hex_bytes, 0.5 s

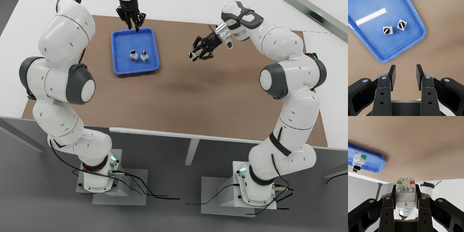R 118 973 810, -75 57 -33, 51 18 -84, 32. L -173 803 833, 2 100 -4, 91 -3 -41, 36. Camera 1114, 2 90 43, 100 -2 0

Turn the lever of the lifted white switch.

76E64B8E797F571970FFF975A4B90182481992B970
